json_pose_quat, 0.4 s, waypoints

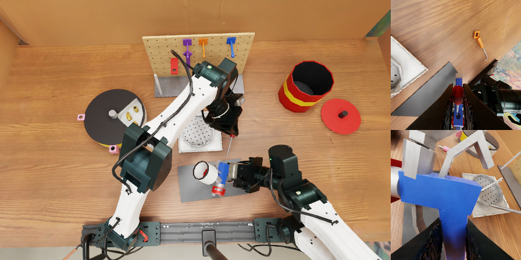R 186 -81 88, 32 74 -59, 93 -13 34, 28. L 294 -91 133, -37 -45 -81, -31 -76 57, 14. Camera 68 26 801, 34 0 -94, -3 -100 -1
{"right": {"position": [0.186, -0.081, 0.088], "rotation": [0.159, -0.624, -0.638, -0.421], "gripper": 0.028}, "left": {"position": [0.294, -0.091, 0.133], "rotation": [0.276, 0.928, -0.210, -0.138], "gripper": 0.014}}

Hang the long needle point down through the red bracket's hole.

{"right": {"position": [0.186, -0.081, 0.089], "rotation": [0.160, -0.623, -0.640, -0.420], "gripper": 0.000}, "left": {"position": [0.295, -0.090, 0.140], "rotation": [0.285, 0.926, -0.212, -0.127], "gripper": 0.000}}
